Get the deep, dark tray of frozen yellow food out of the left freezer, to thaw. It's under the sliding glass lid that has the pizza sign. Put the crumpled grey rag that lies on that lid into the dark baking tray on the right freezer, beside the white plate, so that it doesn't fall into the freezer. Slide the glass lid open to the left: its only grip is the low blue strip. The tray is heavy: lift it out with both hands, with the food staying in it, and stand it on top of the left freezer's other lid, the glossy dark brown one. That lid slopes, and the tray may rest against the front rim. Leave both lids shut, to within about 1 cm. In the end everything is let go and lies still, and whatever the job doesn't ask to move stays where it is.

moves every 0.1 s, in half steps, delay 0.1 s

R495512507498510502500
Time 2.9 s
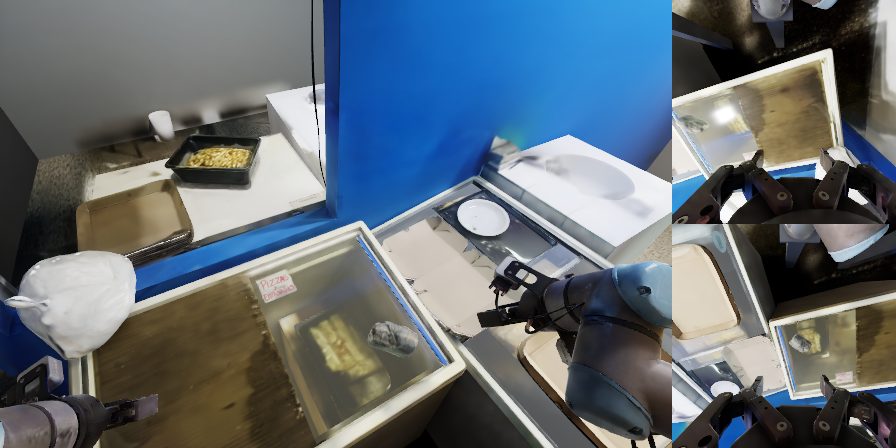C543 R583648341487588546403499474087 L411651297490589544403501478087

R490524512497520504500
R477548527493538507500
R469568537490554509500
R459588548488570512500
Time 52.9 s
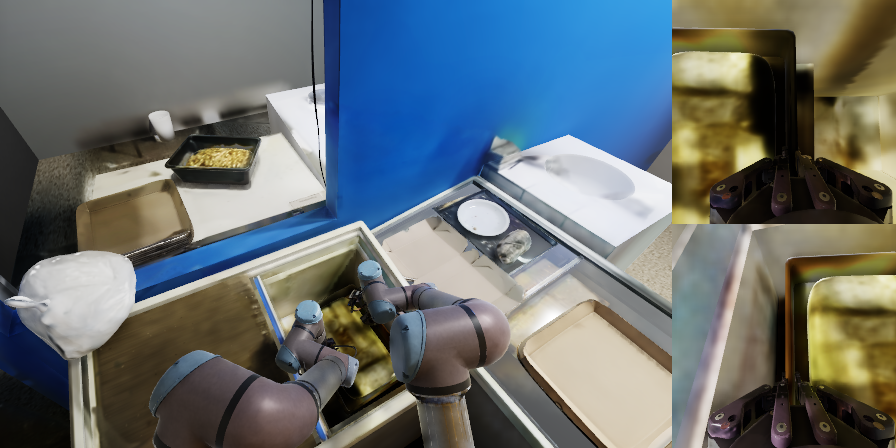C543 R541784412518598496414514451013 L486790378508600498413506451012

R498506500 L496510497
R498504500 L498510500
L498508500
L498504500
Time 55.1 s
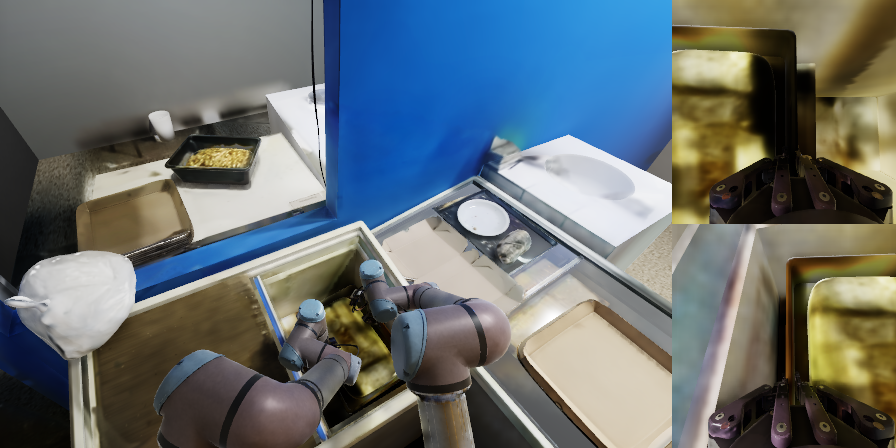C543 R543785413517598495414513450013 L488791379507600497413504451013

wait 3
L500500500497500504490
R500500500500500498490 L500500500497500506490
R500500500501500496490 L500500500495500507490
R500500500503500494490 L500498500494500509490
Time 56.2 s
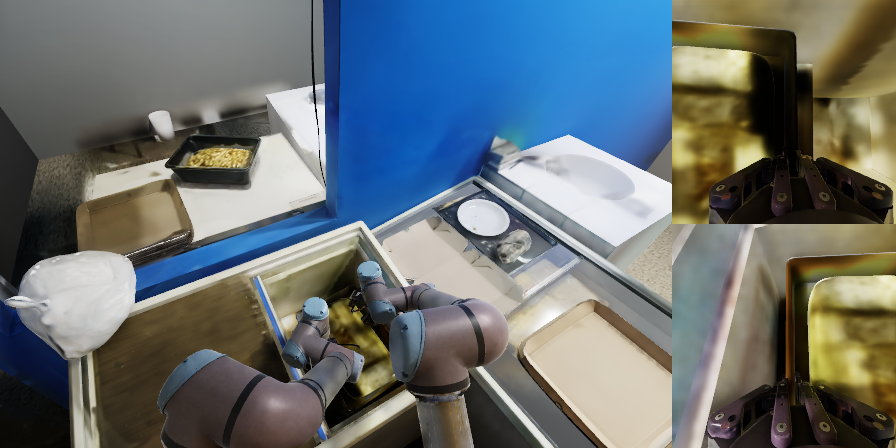C543 R542785413519598496414515450013 L487791379502600494413499451014

R502482500 L502482500
R502476500 L502476502
R504470503 L502470502
R504470503 L502468502
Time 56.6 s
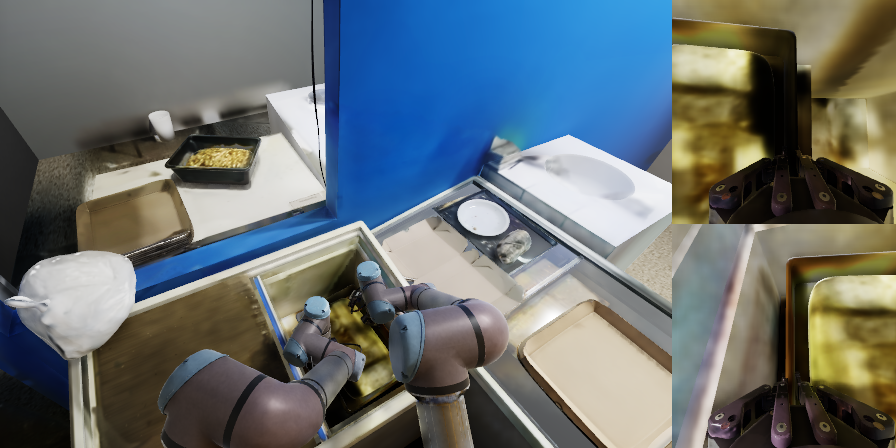C543 R542784412520598496415516450013 L487790379501600493413498451014

R502468502 L502468502
R504468503 L504466503
R504466503 L504464503
R504464503 L504462503
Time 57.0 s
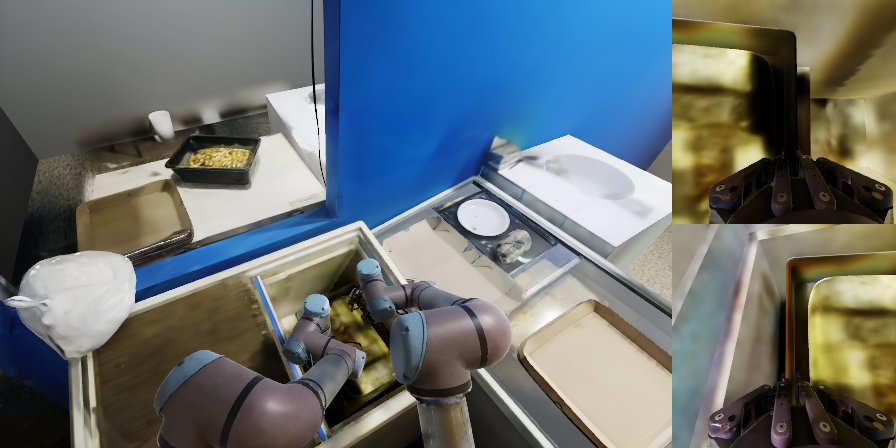C543 R542781412520598496415516450013 L487787379501600493413498451014

R504460503 L503460505
R506458503 L505458505
R505456505 L505456505
R505454505 L505454505
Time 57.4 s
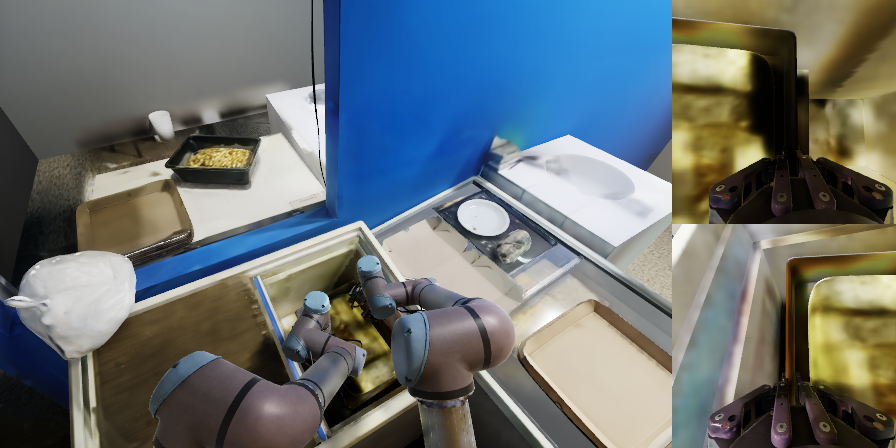C543 R542777412520598496415516450013 L487784379501600493413498451014

R505452505 L507450505
R507450507 L507448507
R507448507 L507446507
R507446507 L507444507
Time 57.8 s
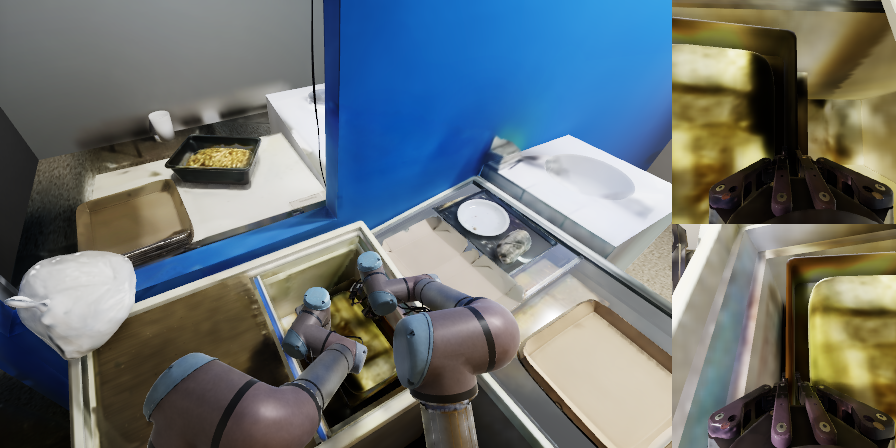C543 R543772413520598496415516450013 L488779379501600493413497451014

R505454505 L505452505
R505454505 L505452505
R505452505 L505450505
R505454505 L505452505
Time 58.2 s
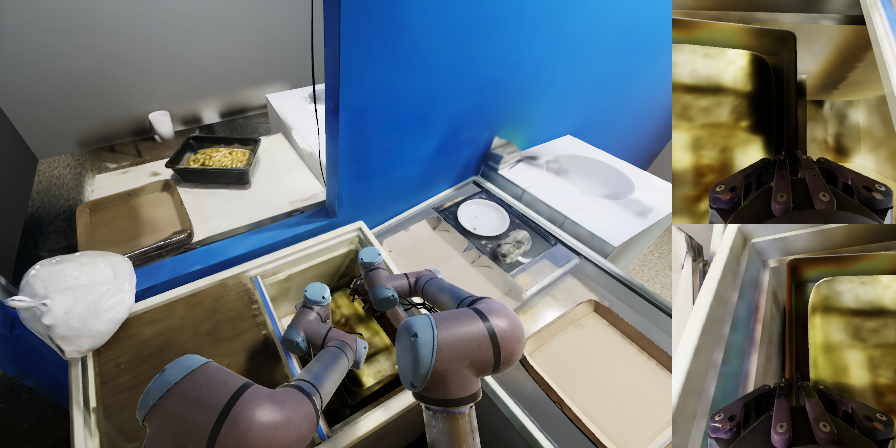C543 R543767413520598496415516450013 L488774379501600493413497451014

R505452505 L507450505
R507450507 L507448505
R507448507 L507448505
R507446507 L509446508
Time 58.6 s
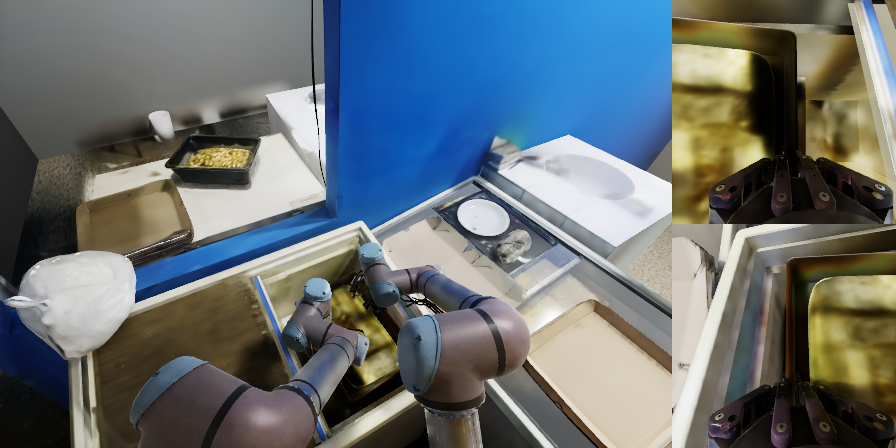C543 R543763413520598496415516450013 L488769380501600493413497451014

R507446507 L509444508
R507448507 L509446508
R505460505 L507458505
R505470505 L505468505
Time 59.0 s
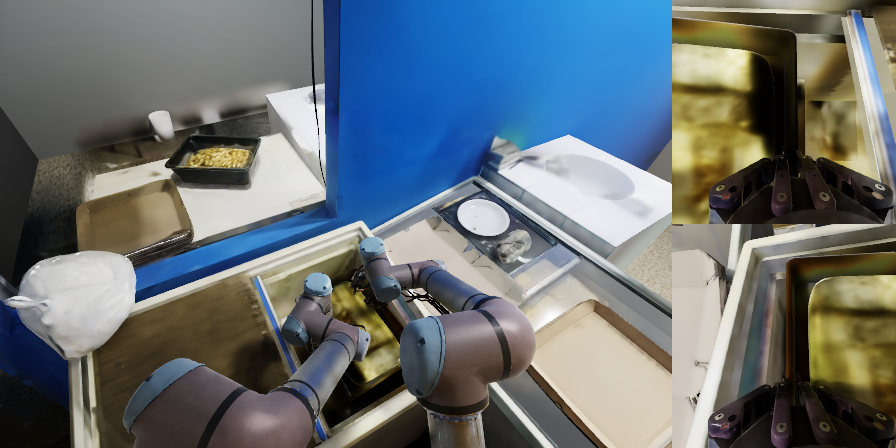C543 R544757414520598496415516450013 L489764380501600493413497451014

R504480503 L506478503
R504486503 L504484503
R504490503 L504488503
R504490503 L504488503
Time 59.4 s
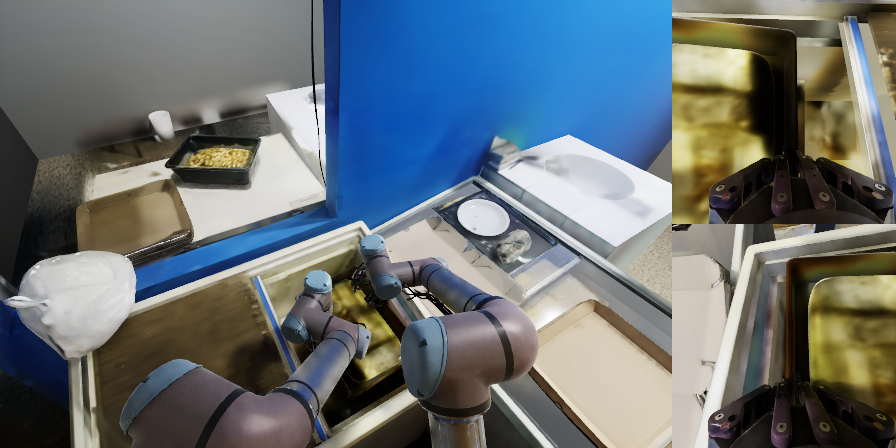C543 R544755414520598496415516450013 L489762380501600493413497451014

R504492503 L504490503
R502494502 L504492503
R502496502 L504494503
R502496502 L504496503
